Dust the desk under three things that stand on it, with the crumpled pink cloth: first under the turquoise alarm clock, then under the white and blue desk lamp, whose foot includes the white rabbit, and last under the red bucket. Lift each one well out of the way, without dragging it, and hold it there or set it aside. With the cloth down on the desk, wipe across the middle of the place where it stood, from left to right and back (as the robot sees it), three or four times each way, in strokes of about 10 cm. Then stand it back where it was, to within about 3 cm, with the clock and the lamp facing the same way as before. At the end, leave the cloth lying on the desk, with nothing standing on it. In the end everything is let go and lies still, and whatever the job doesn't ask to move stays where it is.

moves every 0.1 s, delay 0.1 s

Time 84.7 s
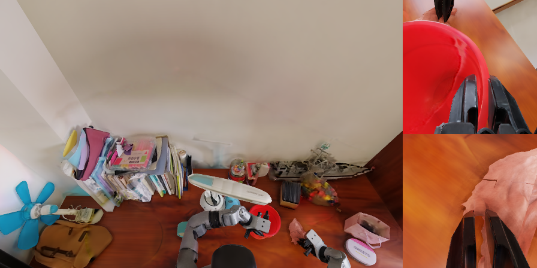C546 R612746309460574554580500560009e598696255 L567721309565570472452510413007e494694312

R498501499 L505521501
R497501499 L503510499502501499493
R497501500 L501508499
R498501500500500501537 L500506498500501502540
R498501500500500501537 L499505497500500502540
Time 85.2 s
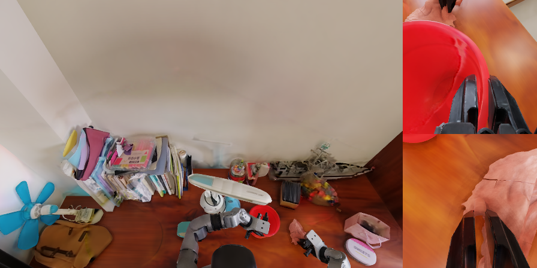C546 R612747309459574554580500560013e598697255 L569729311566570474453513413012e495699311

R499500500500500501528 L500500497500501500533
R499500500500500501509 L502497497501501499513
L502497498
L502497498
L502497498
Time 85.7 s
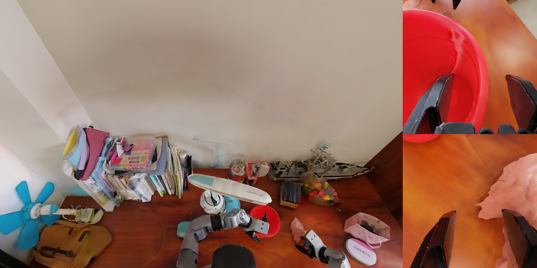C546 R612747309459574553580501560045e598697255 L568730310565571474453511413049e495699310

L501497499
L501498500
L501498500
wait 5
R501495499501500500500 L498494500
R503490497502500501500 L496489501
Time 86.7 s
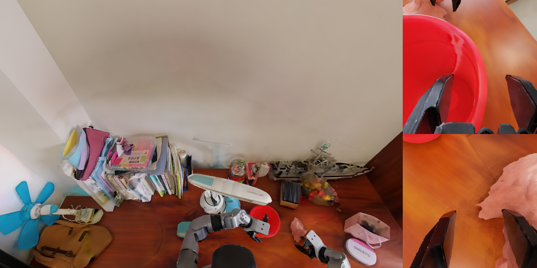C546 R612747309459574553580501560045e598696255 L568729310565571474452512413049e495698311

R506477494504500502500 L490476502
R509466492506500503500 L484467502
R510459491508500504500 L475462499
R509458492509499504500 L469463494
R508466495508500503500 L463468490
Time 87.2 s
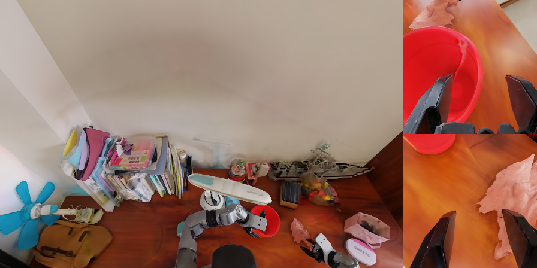C546 R615735304454567558580503560045e599692252 L560716312566571476453513413049e489693313

R507475496505500502500 L461471487
R504486499503500500500 L468479490
R503492500 L477486491
R501496500 L489494494
R501497501 L494498498
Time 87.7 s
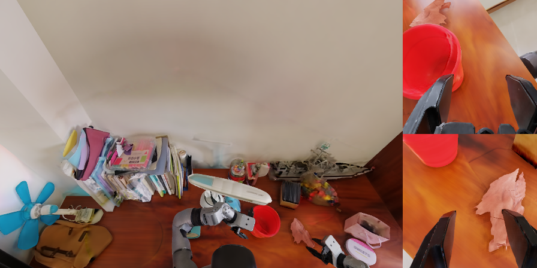C546 R616729303453563561580502560045e599690251 L548707308566571475452514413049e480689314

R501497501 L498501500
R502498500 L498501500
R501498500 L498501501
L499501501
L499502501
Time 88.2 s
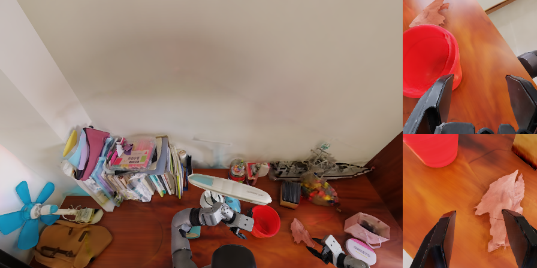C546 R616729303453564561580501560045e599690250 L548706308566571474452513413049e479689314

hold
hold
hold
hold
hold
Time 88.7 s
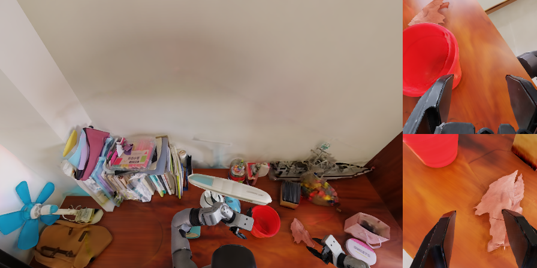C546 R616729303453564561580501560045e599690250 L548707308566571474452512413049e479689314

hold
hold
hold
hold
hold
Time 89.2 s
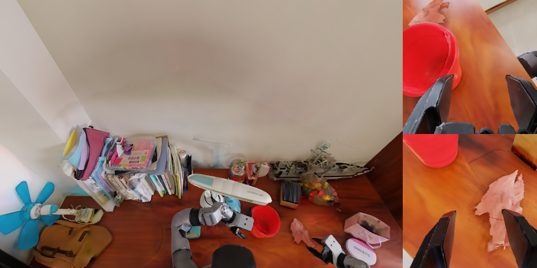C546 R616729303453564561580501560045e599690250 L548707308566571474452512413049e479689314

hold
hold
hold
hold
hold
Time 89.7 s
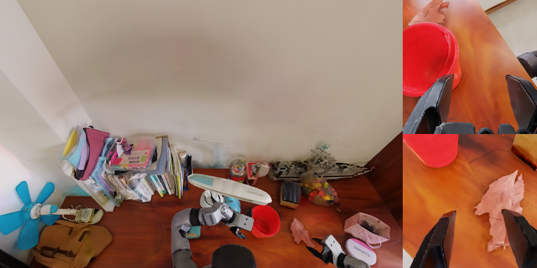C546 R616729303453564561580501560045e599690250 L548707308566571474452512413049e479689314

done
